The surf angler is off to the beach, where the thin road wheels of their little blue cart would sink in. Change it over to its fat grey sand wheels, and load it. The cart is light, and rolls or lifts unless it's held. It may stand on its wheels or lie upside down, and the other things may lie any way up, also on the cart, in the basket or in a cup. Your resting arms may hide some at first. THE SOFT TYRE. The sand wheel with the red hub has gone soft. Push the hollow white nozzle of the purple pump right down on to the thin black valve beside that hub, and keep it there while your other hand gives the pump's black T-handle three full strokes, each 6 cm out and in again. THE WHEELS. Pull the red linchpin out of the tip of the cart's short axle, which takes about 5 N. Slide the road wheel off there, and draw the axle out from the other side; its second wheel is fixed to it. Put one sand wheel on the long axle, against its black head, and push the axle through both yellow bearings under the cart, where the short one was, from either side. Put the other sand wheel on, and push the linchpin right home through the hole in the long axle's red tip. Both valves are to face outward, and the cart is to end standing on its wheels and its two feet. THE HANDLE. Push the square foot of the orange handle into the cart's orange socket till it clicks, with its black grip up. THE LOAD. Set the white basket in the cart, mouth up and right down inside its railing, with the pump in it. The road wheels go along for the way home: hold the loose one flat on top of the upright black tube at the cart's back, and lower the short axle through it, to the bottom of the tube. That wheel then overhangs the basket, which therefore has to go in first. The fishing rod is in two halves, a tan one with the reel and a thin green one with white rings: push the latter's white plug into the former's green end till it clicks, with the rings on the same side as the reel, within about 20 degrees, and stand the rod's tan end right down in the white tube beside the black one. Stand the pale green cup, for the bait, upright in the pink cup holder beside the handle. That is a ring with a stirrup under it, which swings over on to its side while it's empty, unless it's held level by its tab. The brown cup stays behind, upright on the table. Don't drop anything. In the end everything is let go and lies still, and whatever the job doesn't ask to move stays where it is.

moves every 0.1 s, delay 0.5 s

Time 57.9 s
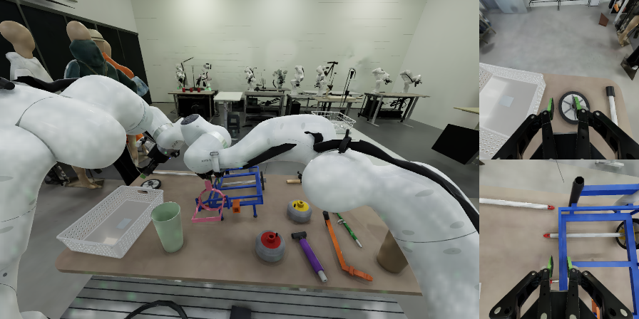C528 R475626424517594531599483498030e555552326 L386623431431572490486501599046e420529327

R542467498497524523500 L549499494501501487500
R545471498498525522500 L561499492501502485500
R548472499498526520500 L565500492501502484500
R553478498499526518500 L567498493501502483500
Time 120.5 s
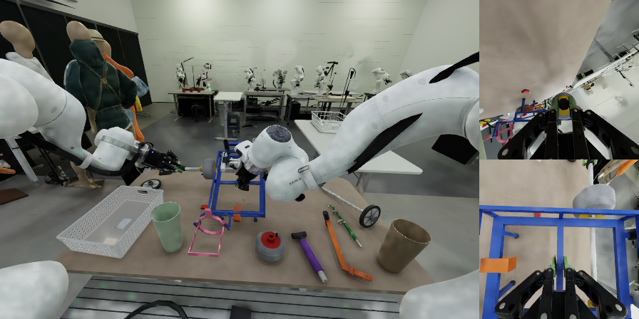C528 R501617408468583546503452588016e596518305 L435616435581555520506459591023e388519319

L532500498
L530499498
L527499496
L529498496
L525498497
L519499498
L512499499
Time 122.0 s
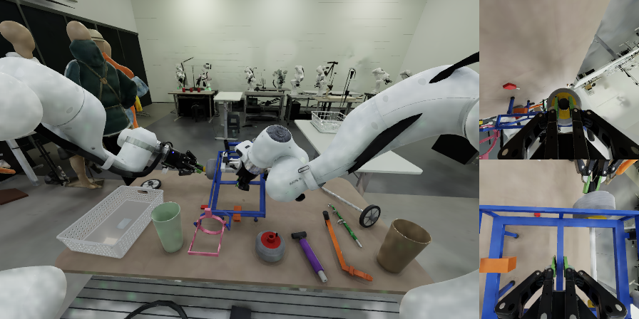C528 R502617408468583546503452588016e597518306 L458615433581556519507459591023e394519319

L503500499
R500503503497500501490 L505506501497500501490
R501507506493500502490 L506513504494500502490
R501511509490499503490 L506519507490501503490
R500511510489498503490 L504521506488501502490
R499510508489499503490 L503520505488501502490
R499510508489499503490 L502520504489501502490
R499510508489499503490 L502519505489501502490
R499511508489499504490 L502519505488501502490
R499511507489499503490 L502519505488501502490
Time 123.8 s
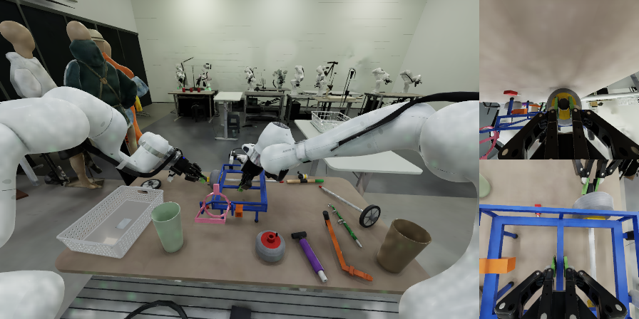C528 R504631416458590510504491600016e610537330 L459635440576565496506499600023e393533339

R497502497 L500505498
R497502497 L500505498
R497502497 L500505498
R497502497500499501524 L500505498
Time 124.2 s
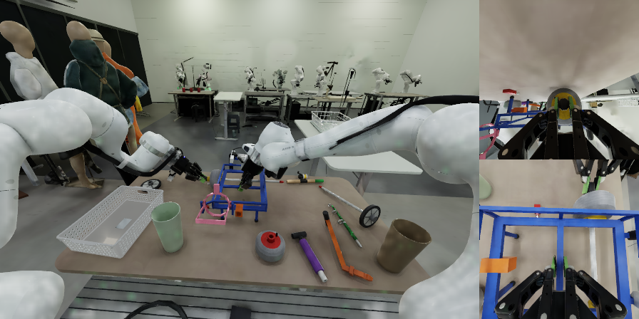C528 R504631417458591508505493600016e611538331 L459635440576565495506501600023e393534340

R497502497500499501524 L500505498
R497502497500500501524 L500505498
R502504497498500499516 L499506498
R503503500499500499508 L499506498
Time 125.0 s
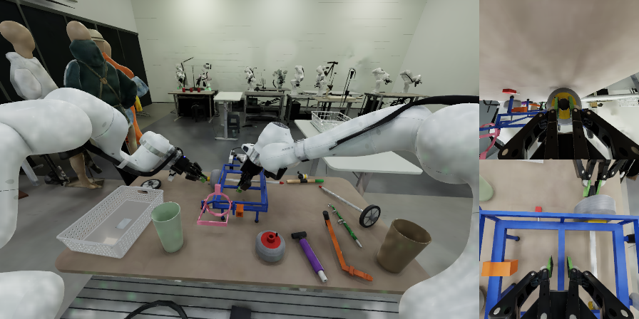C528 R503631416457590508504493600036e611538331 L460635440576565495506501600023e393534340

L499506498
L499506498
L499506498
L499506498
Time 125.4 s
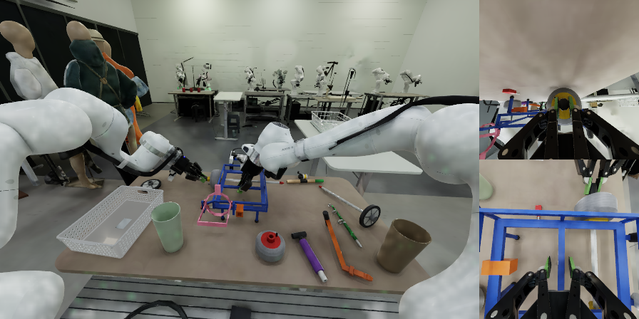C528 R503632416458590507504494600040e611539331 L460635440576565495506501600023e393534340

L499506498
L499506498
L499506498
L499506498
L499506498
L499506498
L499506498
R503493499 L499506498
R507486499 L499506498
R512478497 L499506498
R513476495 L499506498
R511476492501497497510 L499506498
R511476490502494494510 L499506498
R509471477503489487508 L499506498
R508466466504486483500 L499506498
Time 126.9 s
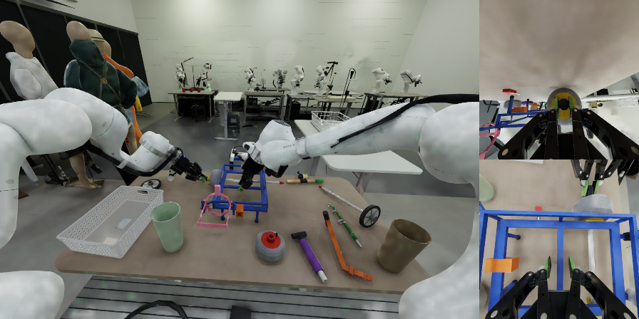C528 R504628416458590508505494600040e611537329 L460635440576565495506501600023e393534340

R507468452504485478500 L499506498
R508474446504484476500e470468453 L499506498
R509487443503484474500e467474454 L499506498
R508492443503483474500 L499506498
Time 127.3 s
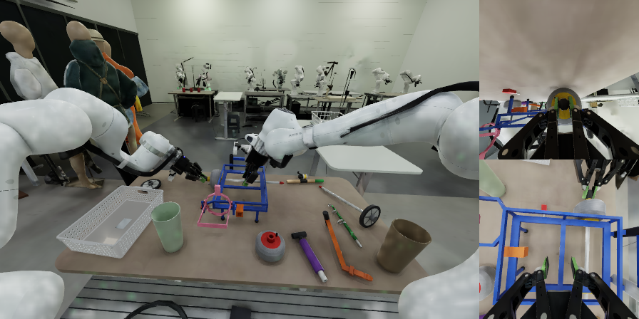C528 R509618413463593508497491600050e612531323 L460635440576565495506501600023e393534340

R510503444503482474500 L499506498
R513509448505482474500 L499506498
R516518449510481476500e500494480 L499506498
R516521451513479478500 L499506498
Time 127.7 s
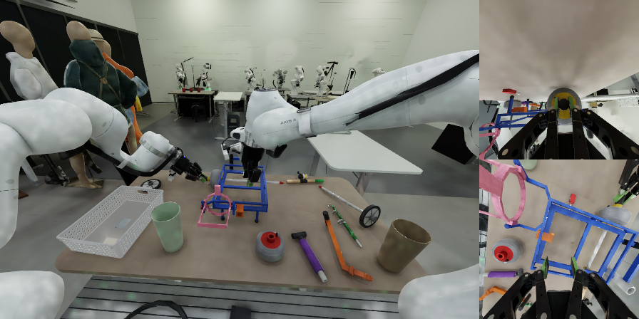C528 R511606393493599508470490595050e602519307 L460635440576565495506501600023e393534340

R520523457516479482500 L499506498
R521523460518481486500 L499506498
R519519472515486491500 L499506498
R517515477512490493500 L499506498
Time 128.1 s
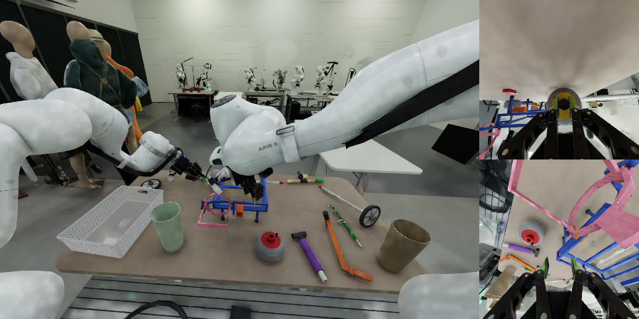C528 R515607369528594518443501582050e592513292 L460635440576565495506501600023e393534340

R513509485508493496500 L499506498
R510507488505496498500 L499506498
R507503496 L499506498
R504500501 L499506498
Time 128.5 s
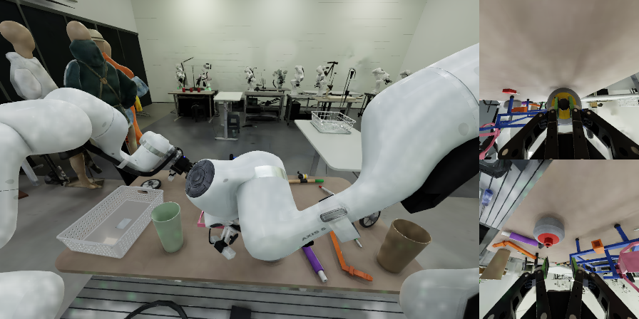C528 R521617351540578548422502563050e599513292 L460635440576565495506501600023e393534340

R501499502 L499506498
L499506498
L499506498
L499506498
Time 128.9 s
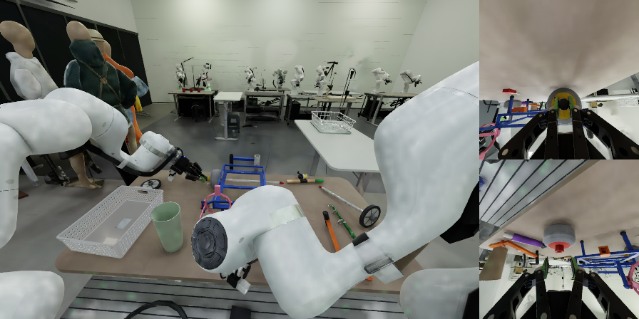C528 R526621345539571559417500555050e602513292 L460635440576565495506501600023e393534340

L499506498
L499506498
L499506498
R503505504 L499506498
R505509508 L499506498
R507514511 L499506498
R507515512 L499506498
R506513511 L499506498
R505512510 L499506498
R504509507 L499506498
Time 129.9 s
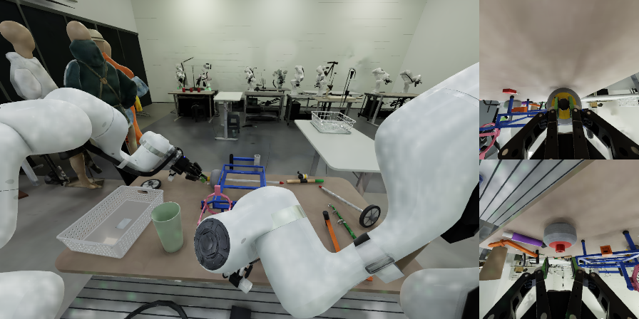C528 R527622346540570559417500555050e602513292 L460635440576565495506501600023e393534340

R503508505 L499506498
R501504503500500500460 L499506498
R500501501500500500460 L499506498
R499500500500500500460 L499506498
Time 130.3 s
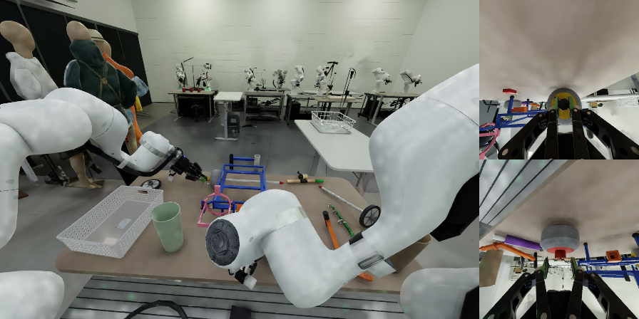C528 R530627351540570559417500555050e601513292 L460635440576565495506501600023e393534340

R499500500500500500462 L499506498
R499500500500500500471 L499506498
R499500500500500500472 L499506498
R499500500500500500472 L499506498
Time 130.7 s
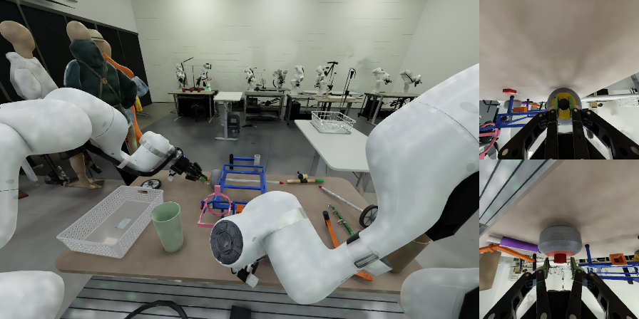C528 R532630352540570559417500555043e600513291 L460635440576565495506501600023e393534340

R500500500500500500472 L499506498
L499506498
L499506498
L499506499
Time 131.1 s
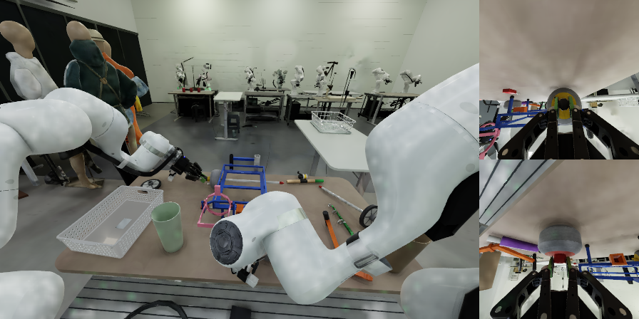C528 R531630352540570560417500555028e600513291 L460635440576565495506501600023e393534340

L499506499
L499506499
L499506499
L499506499
L499506499
L499506499
L499506499
L499506499
L499506499
R500492500 L499506499
R500484500 L499506499
R500475501498501500490 L499506499
R501474502497502500490 L499506499
R506470506489508499490 L499506499
R511467510482512498490 L499506499
R520465524475516501490 L499506499
R527468530472517503490 L499506499
R532477535470518506490 L499506499
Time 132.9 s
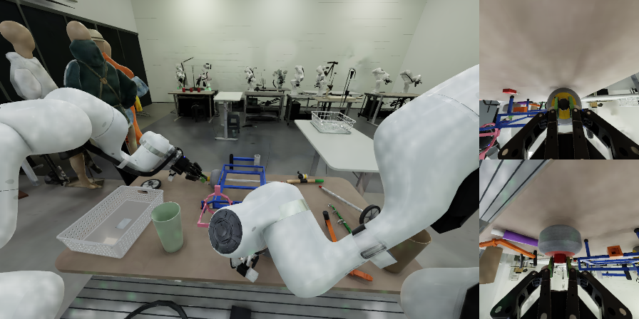C528 R531623353540571558417501556028e605514294 L460635440576565495506501600023e393534340

R530481537472519509490 L499506499
R529489539474520512490e496511527 L499506499
R529493540475520515490e509523542 L499506499
R530501541477521519490 L499506499
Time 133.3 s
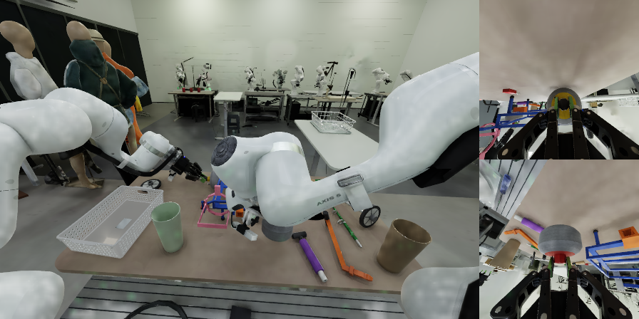C528 R539610359548583527430519568028e610516298 L460635440576565495506501600023e393534340

R530503544480522522490 L499506499
R527505542486523523490 L499506499
R525509542489525524490 L499506499
R523516542495526523490 L499506499
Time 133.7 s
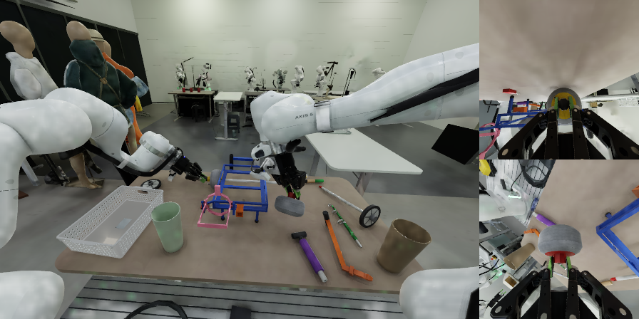C528 R553604374535591477446539575028e611520306 L460635440576565495506501600023e393534340

R523521543499527523490e536524501 L499506499
R519526542504526520490e534515491 L499506499
R516529542508526517490 L499506499
R511531541511524512490 L499506499
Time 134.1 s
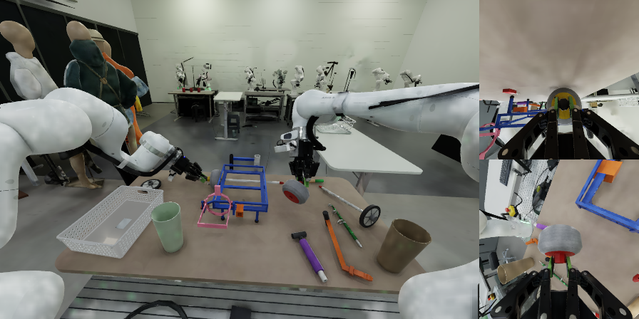C528 R566608392491585447459545579028e625535323 L460635440576565495506501600023e393534340

R511532539512521510490 L499506499
R507526533511515505490 L499506499
R505520530510511503490 L499506499
R503510523508506501490 L499506499
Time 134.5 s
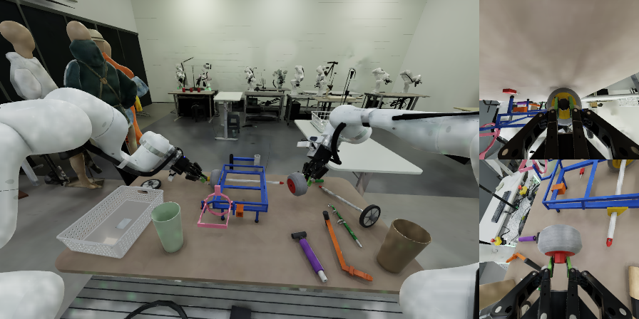C528 R576619411446574460480535591028e640546324 L460635440576565495506501600023e393534340

R504506518506504500490 L499506499
R504501510503502500490 L499506499
R502497506 L499506499
R502495503 L499506499
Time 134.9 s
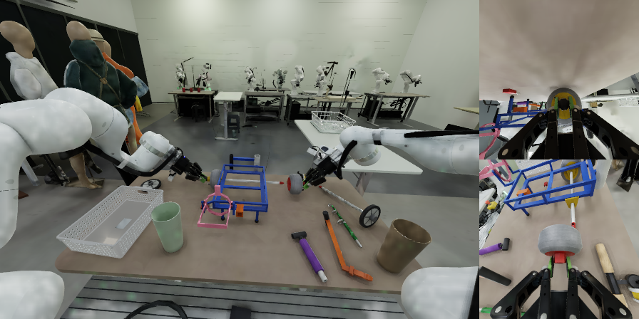C528 R580633425430570488503520598028e650552320 L460635440576565495506501600023e393534340

R502495503 L499506499
R502495502 L499506499
R501497501 L499506499
L499506499
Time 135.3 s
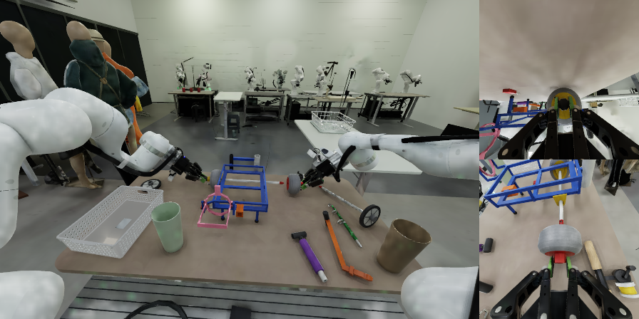C528 R580637431429571495507514599028e651554321 L460635440576565495506501600023e393534340

L499506499
L499506499
L499506499
L499506499
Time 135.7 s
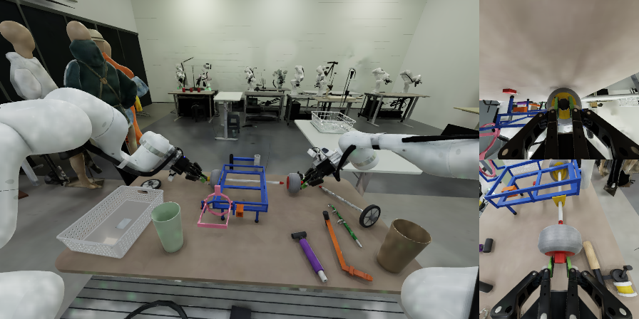C528 R581636431429571496507514599028e650554321 L460635440576565495506501600023e393534340

L499506499
R498502501500499499490 L499506499
R496503502500498498490 L499506499
R496504503500498498490 L499506499
R495502503 L499506499
R495501502 L499506499
R496501501 L499506499
R495501501 L499506499
R494501501 L499506499
R494501501 L499506499
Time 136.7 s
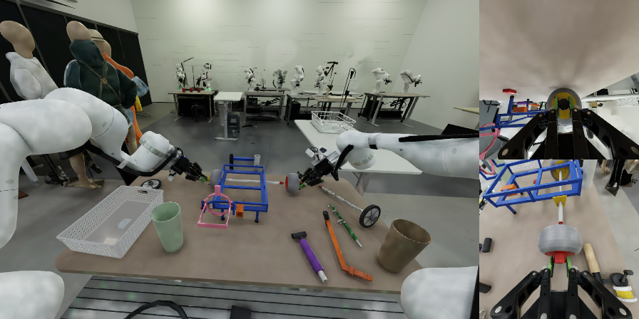C528 R579636432430572495506513599028e649554322 L460635440576565495506501600023e393534340

R493501502 L499506499
R494501502 L499506499
R494501502 L499506499
R494501502 L499506499
